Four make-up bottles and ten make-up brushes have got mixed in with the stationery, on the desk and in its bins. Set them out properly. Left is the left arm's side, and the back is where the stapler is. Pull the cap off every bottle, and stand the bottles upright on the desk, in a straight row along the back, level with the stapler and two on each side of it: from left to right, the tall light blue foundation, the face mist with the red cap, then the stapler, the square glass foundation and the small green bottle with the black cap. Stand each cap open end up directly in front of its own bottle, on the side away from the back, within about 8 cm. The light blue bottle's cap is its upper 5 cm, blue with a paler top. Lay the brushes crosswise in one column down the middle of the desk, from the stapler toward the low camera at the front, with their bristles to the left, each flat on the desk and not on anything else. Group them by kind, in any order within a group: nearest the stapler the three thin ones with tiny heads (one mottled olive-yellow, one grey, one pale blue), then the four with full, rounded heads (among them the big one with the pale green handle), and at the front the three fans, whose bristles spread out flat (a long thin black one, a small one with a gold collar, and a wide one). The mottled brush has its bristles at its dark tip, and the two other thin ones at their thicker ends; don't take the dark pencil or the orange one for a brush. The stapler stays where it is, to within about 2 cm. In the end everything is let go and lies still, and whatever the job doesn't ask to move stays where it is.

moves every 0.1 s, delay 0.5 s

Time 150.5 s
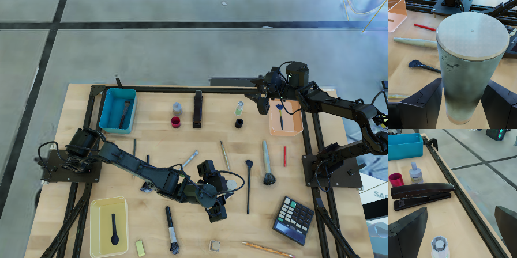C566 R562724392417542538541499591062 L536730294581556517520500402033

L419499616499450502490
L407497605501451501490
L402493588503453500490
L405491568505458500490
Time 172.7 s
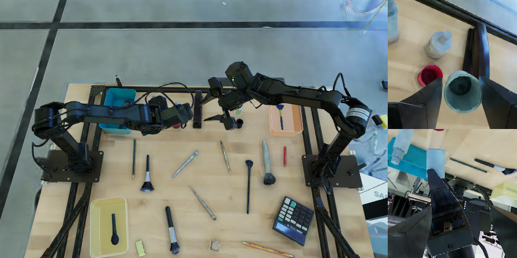C566 R515713357416552485530522407054 L488733366528576559591459509033

L470521504489501512490
L476525501491500509490
L483530500493500506490
L492522500496500503490
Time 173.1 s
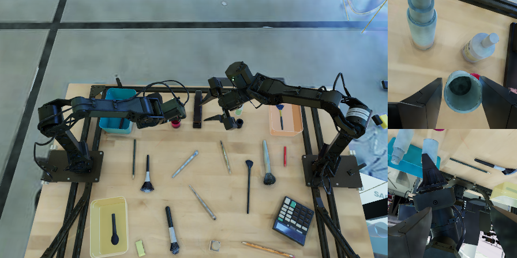C566 R515713357416552485530522407054 L478743370512586549597479512033

L497512500
L500504500500500500514
L500502500500500500514
L501500500500500500512
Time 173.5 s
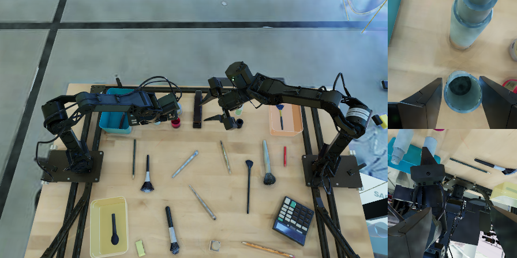C566 R515713357416552485530522407054 L467752371499593537599496514033

hold
hold
hold
hold
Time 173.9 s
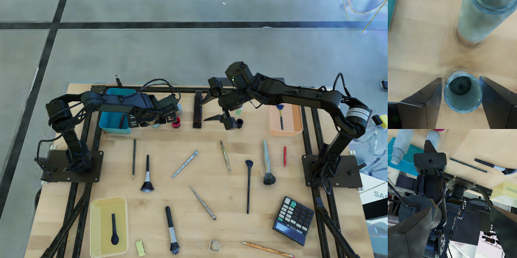C566 R515713357416552485530522407054 L466756371497594535599498514038

L500490497
L501479493
L501476492500500500519
L501478494500500500519
L501479495500500499511
L500479495
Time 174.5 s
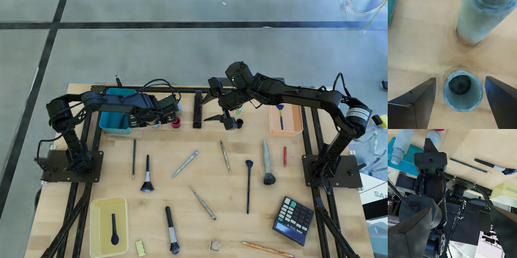C566 R515713357416552485530522407054 L466756371497594535599498514045

L500476496
L500472498
L500471498
L500471498
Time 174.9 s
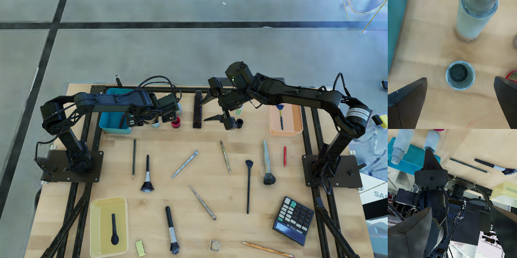C566 R515713357416552485530522407054 L466747369497594535599498513062

L500483499
L500494499
hold
hold
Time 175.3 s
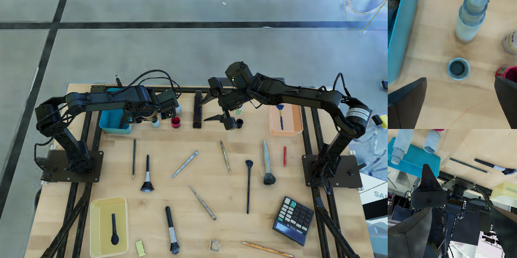C566 R515713357416552485530522407054 L466738367497594535599498514063

hold
hold
R500500500518490504512
R500500500536479508512
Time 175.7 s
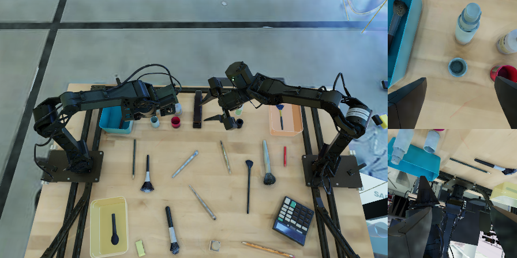C566 R515713357416552485530522407054 L466732367497594535599498514063

R500500500545474510507
R500499500545474509500
R500500500544474509500
R500499501545474509500
R500501500545474509500
R499501500545474509500
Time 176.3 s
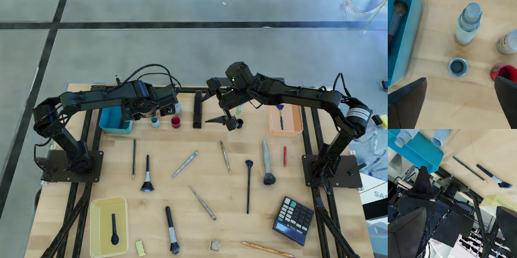C566 R515714357415551485544551426065 L466732367497594535599498514063

R499501500545474509500
R500500500545474509500
R500501500544475509500
R500500500545474510500
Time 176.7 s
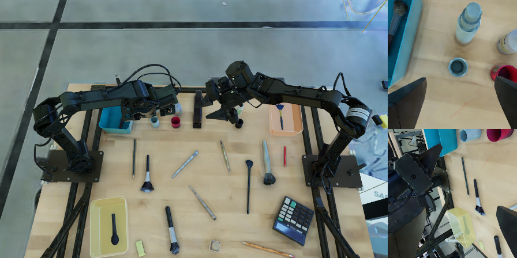C566 R516714358415551484553584489065 L466732367497594535599498514063

R500500501545474509500
R500499501545474509500
R499499500526485506500
R500500500508495502500
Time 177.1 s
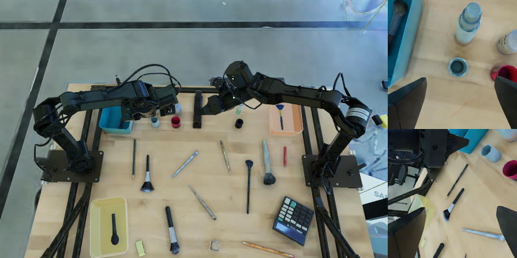C566 R516715359416551484534574558065 L466732367497594535599498514063

hold
hold
hold
hold
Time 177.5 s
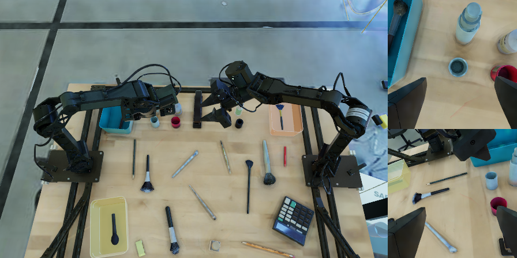C566 R515714361416551483499529596065 L466732367497594535599498514063

hold
hold
hold
R497503492501497500500
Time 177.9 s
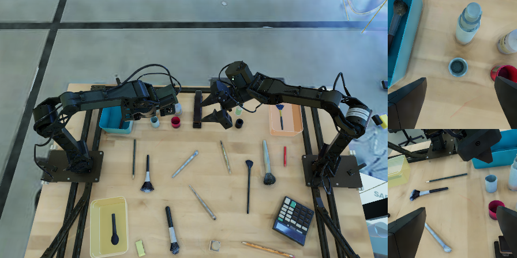C566 R515714361416551483497527596065 L466732367497594535599498514063

R491509471503489500500
R487519442506478499500
R488527415508468499500
R493532396509461501500
R503535384509456502500
R516536381508455504500
R528533385507455506500
R537531396505459506500
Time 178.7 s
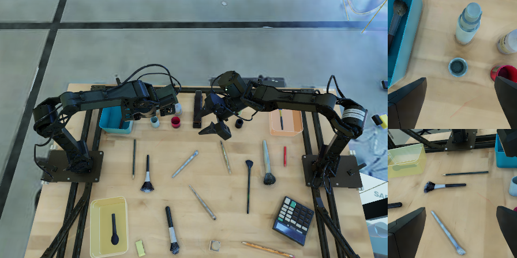C566 R511719345421553469477521595065 L466732367497594535599498514063

R539526415503465505500
R535520437501473505500
R523512464500483503500
R510505486500493501500
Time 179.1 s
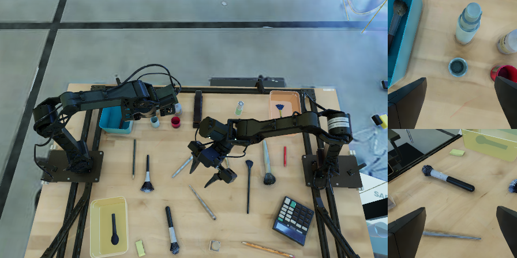C566 R511732299449556435426510566065 L466732367497594535599498514063

R502501498
hold
hold
hold
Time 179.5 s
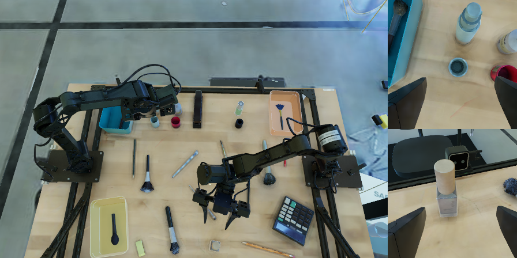C566 R524741267478556420404502527065 L466732367497594535599498514063

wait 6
R499504495
R498508491
R499511489
R499511489
R499511489500499500500
R498510489
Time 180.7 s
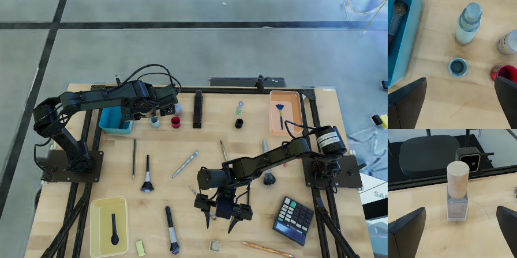C566 R525742265481556419403501524065 L466732367497594535599498514063

R498510489500498500500
R498510489
R498510489
R499510488
